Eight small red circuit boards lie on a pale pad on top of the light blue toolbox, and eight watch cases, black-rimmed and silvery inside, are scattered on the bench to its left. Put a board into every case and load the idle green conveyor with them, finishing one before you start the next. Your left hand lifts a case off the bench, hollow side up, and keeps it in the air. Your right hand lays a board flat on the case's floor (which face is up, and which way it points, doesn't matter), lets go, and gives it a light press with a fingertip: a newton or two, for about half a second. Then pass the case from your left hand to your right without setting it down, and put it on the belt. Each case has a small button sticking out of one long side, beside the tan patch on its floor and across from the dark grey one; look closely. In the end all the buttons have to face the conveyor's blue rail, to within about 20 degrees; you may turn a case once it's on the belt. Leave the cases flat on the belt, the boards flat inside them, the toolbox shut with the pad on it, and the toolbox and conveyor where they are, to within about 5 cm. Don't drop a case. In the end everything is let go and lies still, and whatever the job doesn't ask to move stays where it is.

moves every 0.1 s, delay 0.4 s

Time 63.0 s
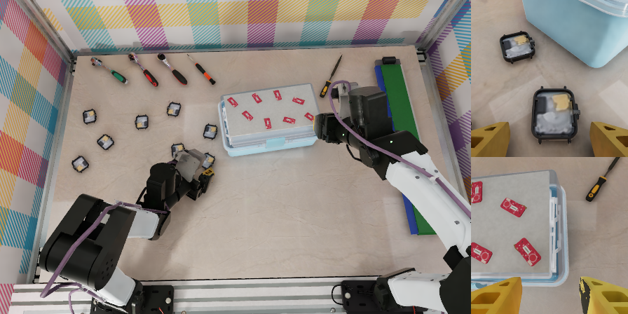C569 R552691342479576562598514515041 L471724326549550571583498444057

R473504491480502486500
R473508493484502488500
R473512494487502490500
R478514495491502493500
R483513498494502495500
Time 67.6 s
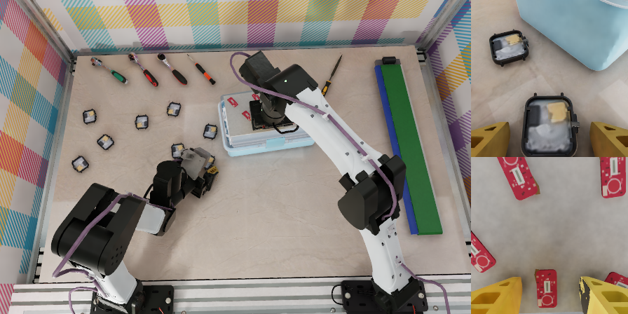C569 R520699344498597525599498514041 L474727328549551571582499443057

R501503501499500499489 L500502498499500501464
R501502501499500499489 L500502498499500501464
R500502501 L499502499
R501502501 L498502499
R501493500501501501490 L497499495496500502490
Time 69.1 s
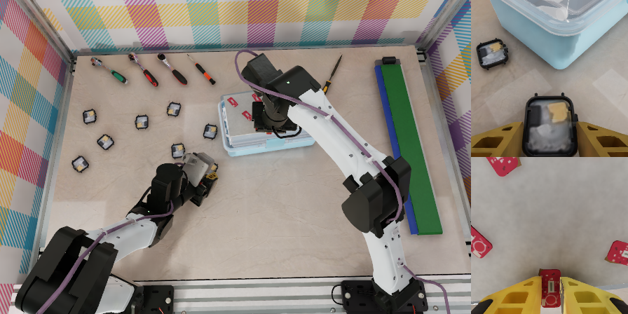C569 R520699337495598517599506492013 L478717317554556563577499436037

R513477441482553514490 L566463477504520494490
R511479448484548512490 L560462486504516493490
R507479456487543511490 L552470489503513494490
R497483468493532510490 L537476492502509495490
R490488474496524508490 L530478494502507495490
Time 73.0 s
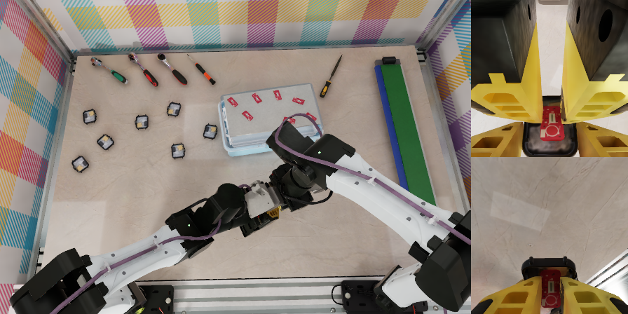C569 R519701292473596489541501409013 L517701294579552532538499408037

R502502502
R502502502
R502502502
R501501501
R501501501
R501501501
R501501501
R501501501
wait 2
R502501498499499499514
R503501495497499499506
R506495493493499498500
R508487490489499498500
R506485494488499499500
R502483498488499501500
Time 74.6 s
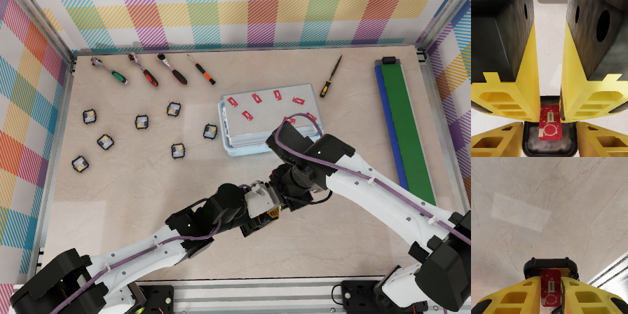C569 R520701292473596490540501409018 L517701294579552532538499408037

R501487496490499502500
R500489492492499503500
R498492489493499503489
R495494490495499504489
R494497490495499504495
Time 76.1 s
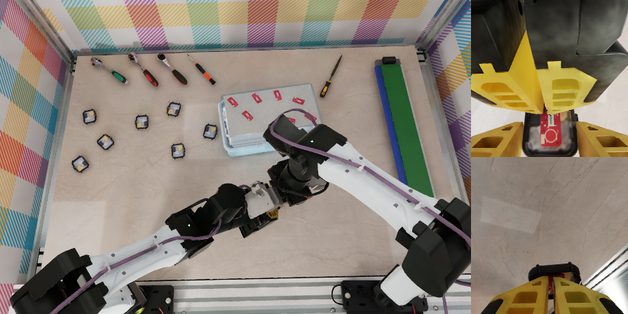C569 R520703293477596482540492409003 L516703293578554531538498408037

R499498490494499501500 L503494502502500497490
R501493490494499501500 L503494502502500497490
R503487491494499501500 L503494502502500497490
R505482491494497502500 L503494502502500497490
R507478492495494502500 L503495502502500498490
R512479494497483506500 L501498500
R517479496500473510500 L499502499
R520480497503460516500 L497505498
R519479498506450521500 L496508497498500503490
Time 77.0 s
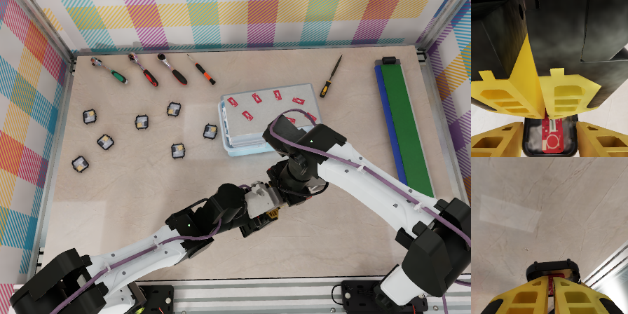C569 R520701293476595481541492409003 L517702294579552532538499408037

R517480499511444527500 L496509497497500504490
R512480499512442532500 L495510497497500504490
R504481497514442537500 L495510497497500504490
R500483494515444539500 L495510497497500504490
R496485494518447542500 L495510497497500504490
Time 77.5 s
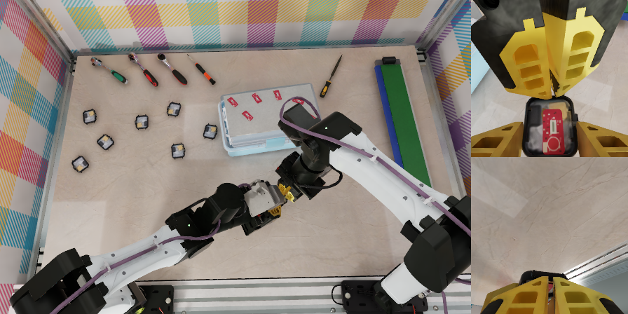C569 R527698294472593476570503429003 L518699295581548533538500408037

R494487493520449544500 L496508497497500504490
R494491493523453545500 L497506498498500503490
R493492495527455547500 L498503499
R492494498532458548500
R490494502537460550500
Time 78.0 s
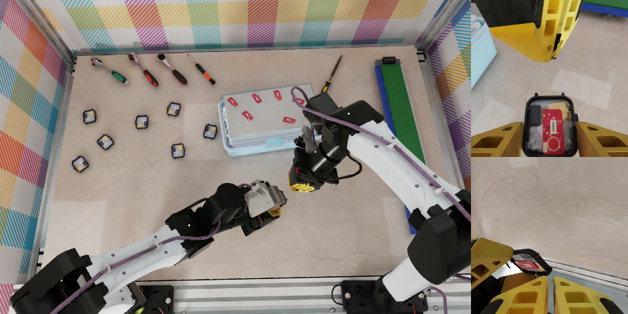C569 R531696297455584470589544488003 L518700294580550533538499408037

R490495504542462549540 L501498500
R491495506546464548540 L501498500
R491496506550465545534 L501498501
R492496506553465543513 L501498501
R491496505554465540507 L501498501
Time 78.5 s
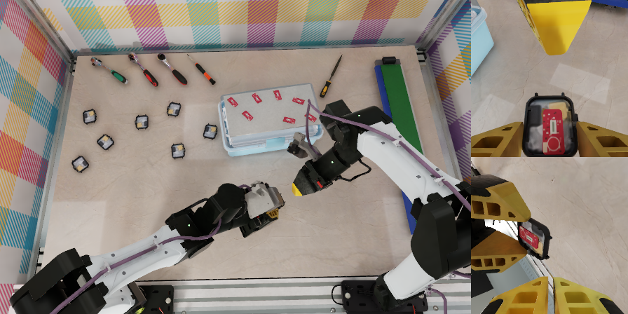C569 R532700296436568464552573545012 L517702294579553532538498408037

R492496504554465537500 L501498501
R492495504548469532500 L501498501
R492495503542474527500 L501498501
R491493502530482521500 L501498501
R491492500520488517500 L501498501
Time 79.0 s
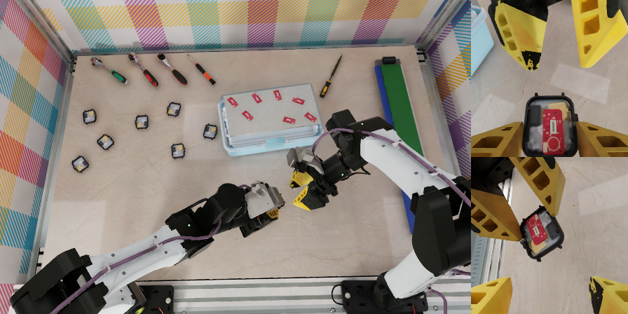C569 R531704298425556465492545589055 L517702294579553532538498408037

R490489500511494513500 L501498501
R488488498505498510500 L501498501
R488487496502499509500 L501498501
R489486495501499508500 L501498501
R491484497500500508500
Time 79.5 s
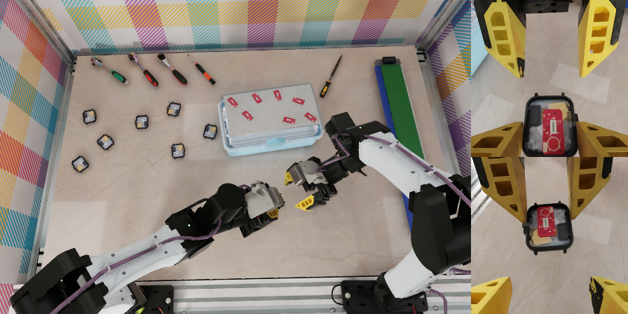C569 R529707299423555467462503592055 L517702294579553532538498408037

R493484498500501508500
R493483499499501508500
R494483498499501508500
R494483499500501508500
R494483499500501508500
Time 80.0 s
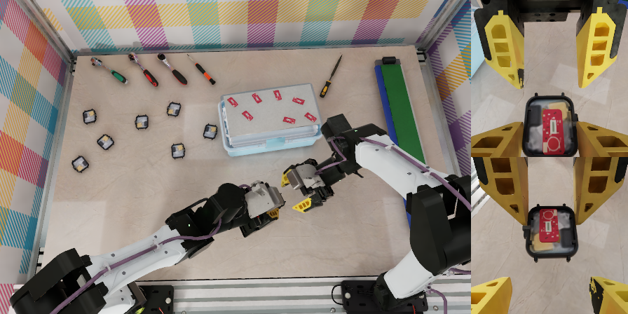C569 R528708299424555466459500591055 L517702294579553532538499408037

R494484499500501507500
R496486499500501505500
R497489499501500504500
R499494499
R500498499
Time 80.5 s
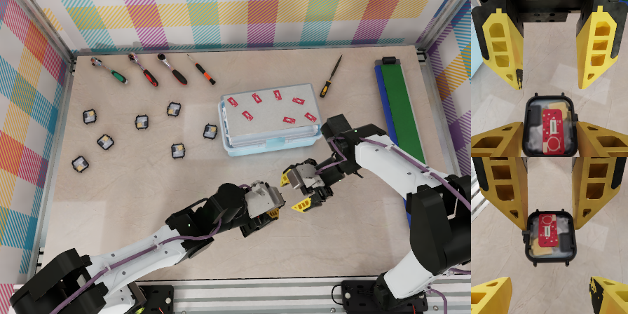C569 R527707299422553466460499592055 L517702294579553532538499408037

hold
hold
hold
R497501499499501499500
R493501499
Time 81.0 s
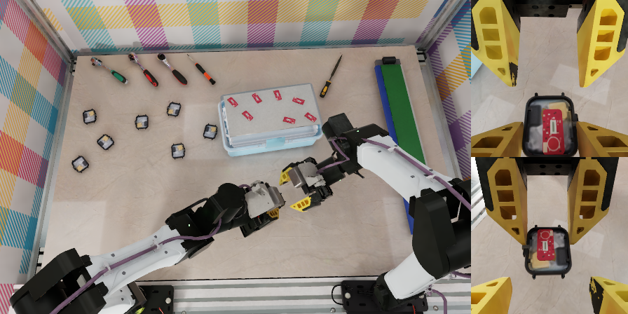C569 R526704299419549467460497592055 L517702294579552532538499408037

R490501498
R489502498
R490503498
R491503497502501500500
R494502500
R496501502
R498502505
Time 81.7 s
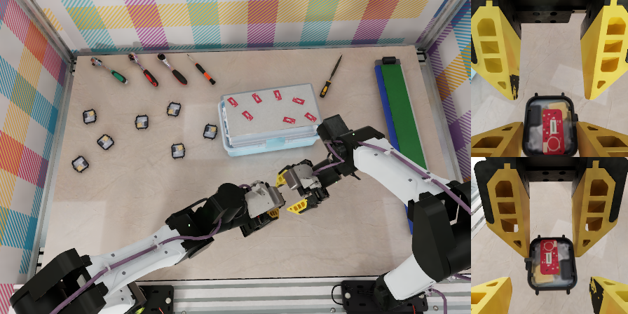C569 R523704297420549465460499592055 L517701294579552532538499408037

R498502504
R498502504
R498502504
R499502503
R499502502
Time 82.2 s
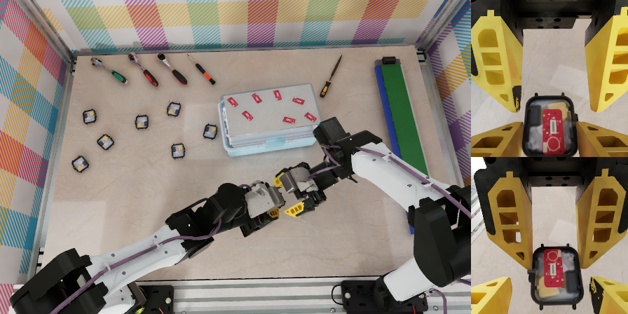C569 R521704295420549466460499592055 L517701294579552532538499408037

hold
hold
hold
hold
hold
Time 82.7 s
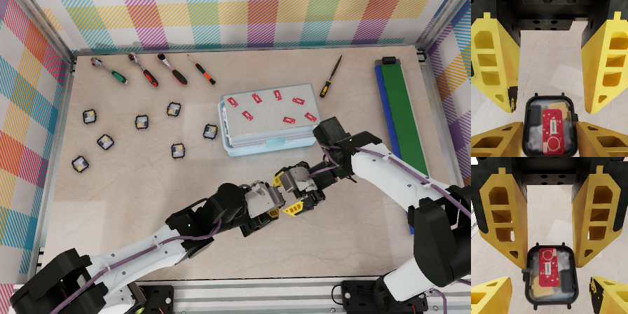C569 R521704296420549467461497592055 L517701294579552532538499408037

R501500500500500500460
R501500500500500500460
R501500500500500500464
R501500500500499500465
R501500500500499500465
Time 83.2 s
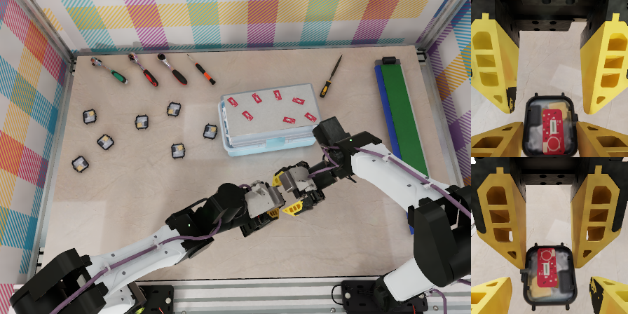C569 R521704296419549467461497592046 L517701294579552532538499408037

R501500500499500500465
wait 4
L500501499500501500520
L500501499500501500520
R510500502500499500490 L489501496500500500518
R520500505 L479500493500499500500
R538502524499510499490 L459502503500488498500
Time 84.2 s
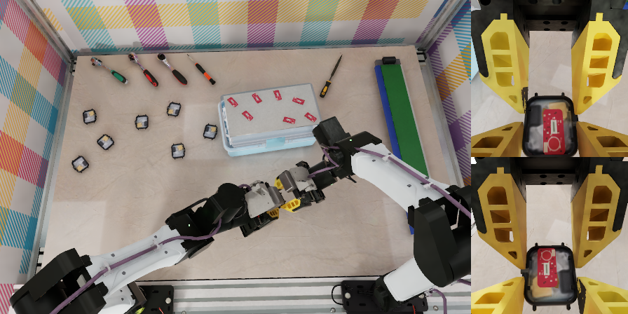C569 R521704296419549467461497592036 L517701294579552532538499408037

R552506540499521498490 L443510513500478498500
R562509550498530497490 L430520536499462496500
R565510553498534496490 L426523552499450494500
R565512555497536496490 L424525560500444493500
R566512558498538496490 L423524561501442493500
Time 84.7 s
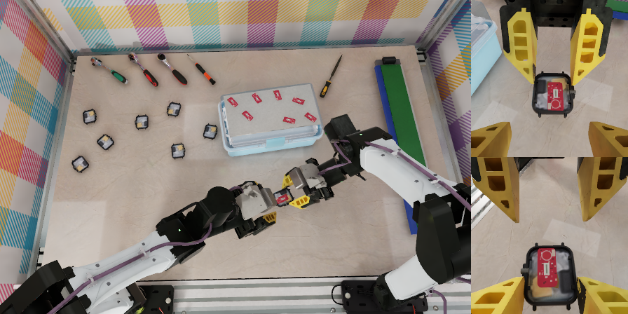C569 R529703300418549472465495594036 L512697293580548537542500409055

R567511563499539495490 L421529559500442494500
R569512567499541495490 L419532555500442495500
R568511570498542496490 L422534550500447497500
R569511574498544496490 L427532546500451498500
R570512576498546497490 L441525541500463499500
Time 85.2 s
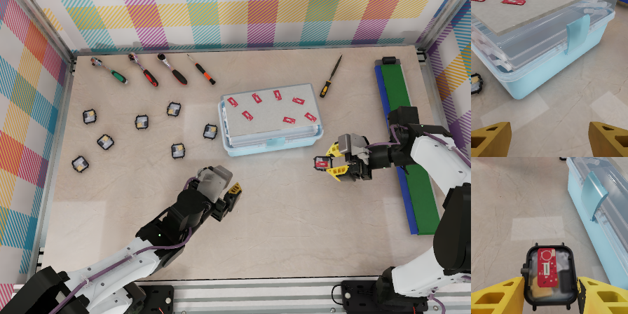C569 R556704321414550511511498599036 L488704311549543576584497447055

R572510579499548497490 L453520536500474500500
R573508582500549497490 L462519523498485501500
R575504584501550496490 L469520513496491503500
R573501587502551496490 L479517503496495502500
R572500586502552496490 L489514500496498502500
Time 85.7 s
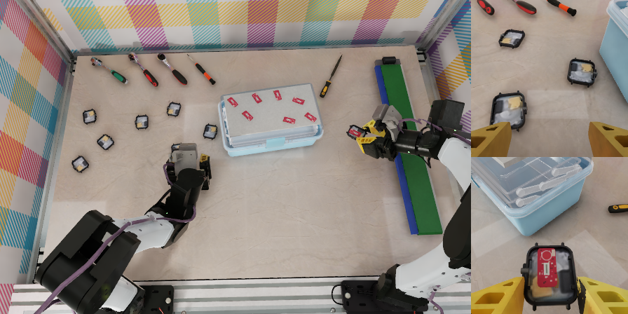C569 R581708342431555547558502582036 L464717330501544590600496501055

R565499582503549496490 L494513498496499502500
R559499578504545496490 L495513497496500502500
R545496568505536496490 L495514497496500502500
R536494559507530496490 L495514496496500502500
R527492544508522496490 L495513496496500502500
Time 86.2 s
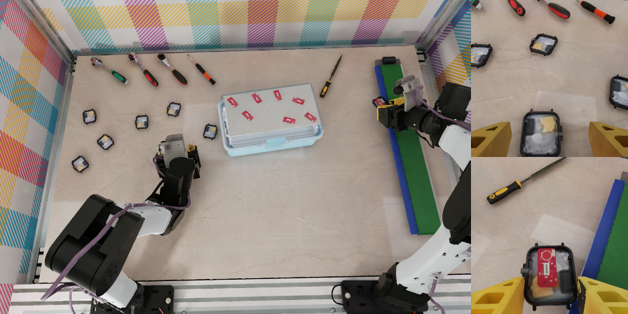C569 R604714366465563570591505540036 L457718335491544589599496512055

R521493534508516496490 L496509496497500502500
R516500524508511497490 L497506497
R513505519507508497490 L498505497
R511503517507507497490 L498504497
R511499517508506497490 L499504497
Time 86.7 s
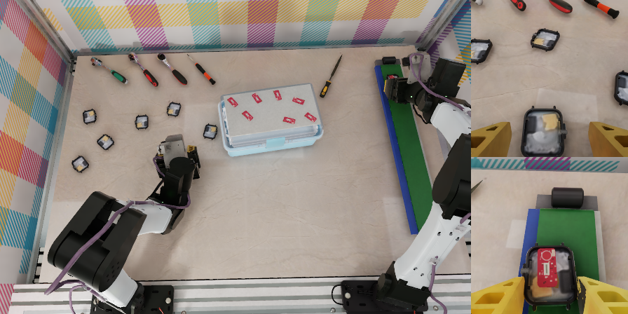C569 R615716384490565575599503510036 L456720335491546589599497512055

R511494518509506496490 L499503497
R511492518509506496490 L498503497
R510492518509506496490 L499503497
R511492518509506496490 L499502498
R509492517509506497490
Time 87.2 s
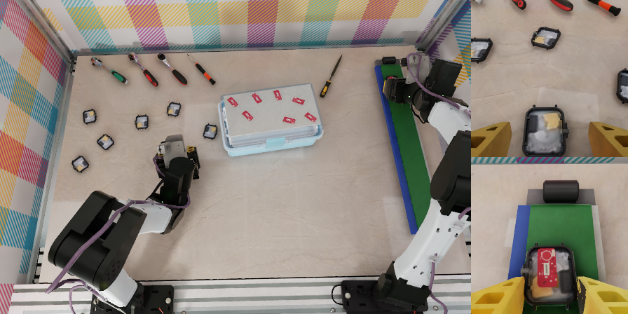C569 R616720385492567574600504508036 L456721335491546588599497512055

R507491514508504497490
R505491511507503498490
R504491508505501498490
R502492505504500499490
R500493503
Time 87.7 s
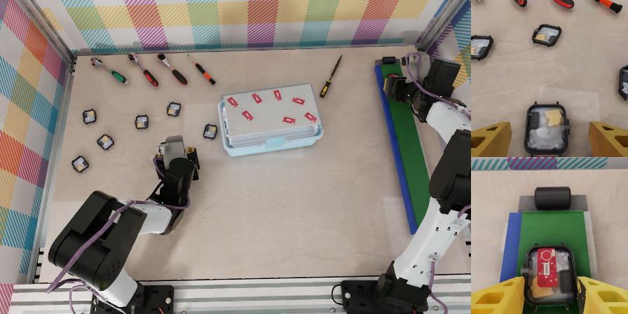C569 R617720387496565576600502504036 L455721334491547588599498512055

R500495502
R499497501
R499498500
hold
hold
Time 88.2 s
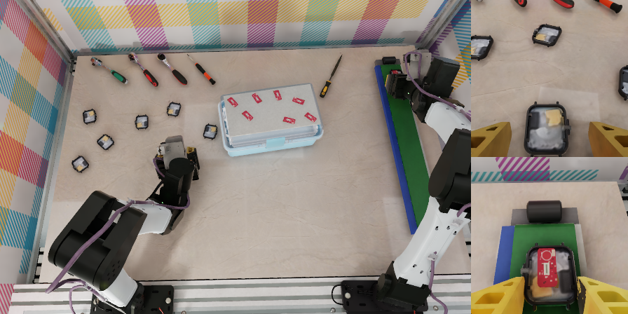C569 R619719389499561579600500502036 L455721334491547588599498512055

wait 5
R497503500
R494508500
R495507500
R495508499
R496511497498500501514
R497512496497500501510
R496506494495500501509
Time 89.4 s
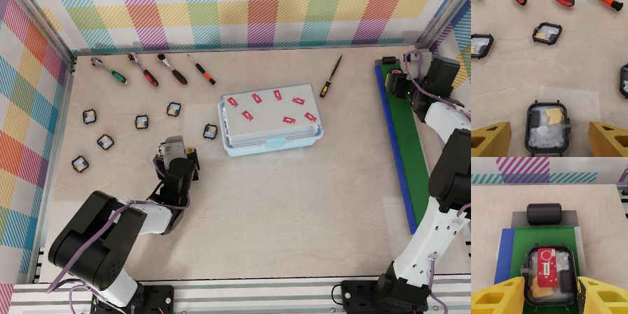C569 R618718390499560580600499502036 L455722334490547588599498512055

R495500491494499501500
R485489484490494499500
R475479477487490498500
R455469466484481494500
R440459458483475492500
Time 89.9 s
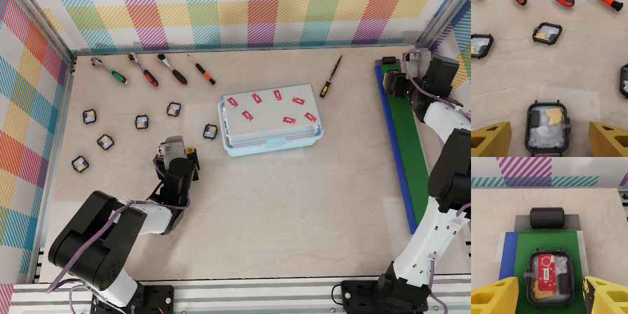C569 R618718390499560580600499502046 L455722334490547588599498512055

R430456453483470490500
R428461449483468490500
R429472445481468490492
R432480441479468490492
R434482439479468489495
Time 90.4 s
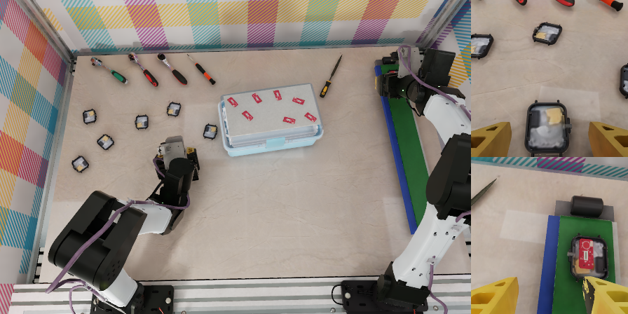C569 R606711384490571570598495519046 L455722334490547588599498512055

R435481438479468488500
R436480436480467488500
R438480436481467487500
R441487436481467486500
R444495438480468485500
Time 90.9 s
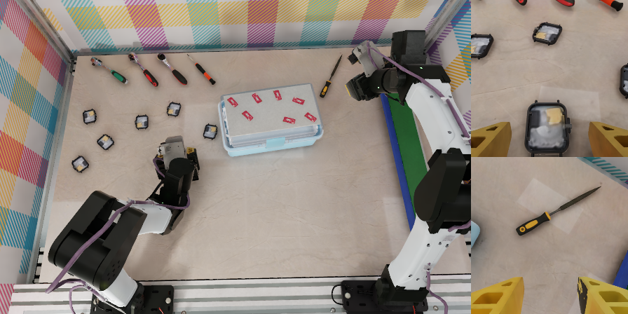C569 R577699373476582551582489557038 L455722334490547588599498512055

R449507446481473485500
R454519452481478485500
R467531459482486487500 L499504502499500500500
R476533466484493489500 L498509504498500500500
R493534473486497490500 L498512504497500500500
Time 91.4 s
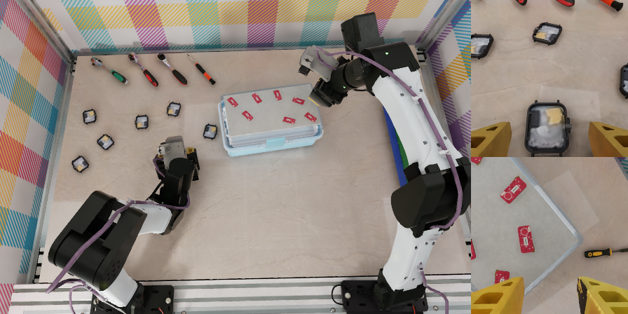C569 R546684360467588533548486586038 L455722334490547588599498512055

R504533479487500491500 L498514504497500500500
R511531482487501491500 L501512504497501500500
R514533481486502491500 L503509505
R514534481486502491500 L503508505
R514533480486502491500 L503508505499501499500
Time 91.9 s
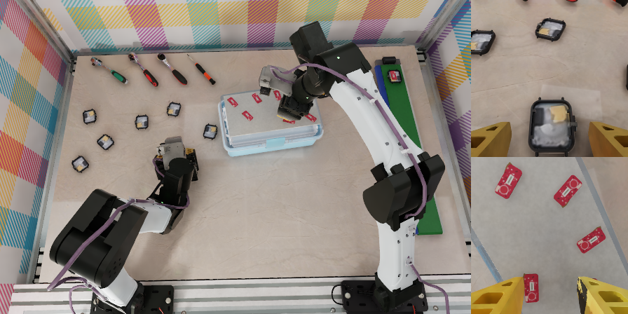C569 R529689353468593520530490595038 L454724334489549587599499513055

R513530480487502492500 L504505506
R513529480487501492500 L504502507
R513526481488501492500 L504502507
R512523483489501493500 L504502507
R512522483489501493500 L504502507
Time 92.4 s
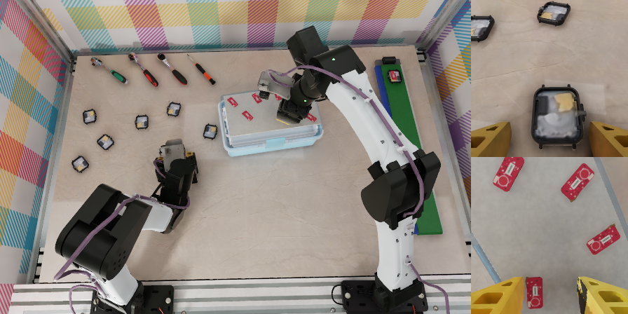C569 R529693352470594517530493595038 L454727333488551585599501513055

R512522483489501493500 L504502507
R512522483489501493500 L503502505
R512521483489501493500 L502502502
R510519485491501494500 L501502500
R509513487493501495500
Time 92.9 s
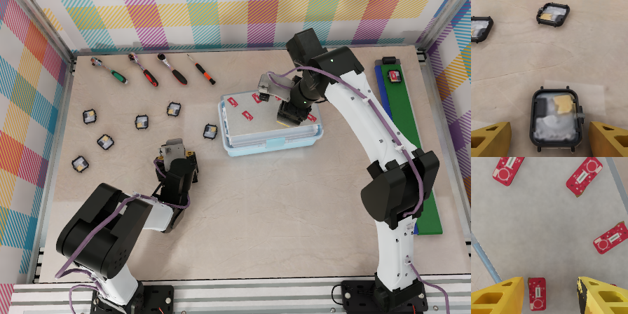C569 R529694351471595515530494595038 L454727334488551585599501513055

R506505491496501497500
R505503493497501498500
R505503493497501498500
R505503493497501498500
R505503493497501498500
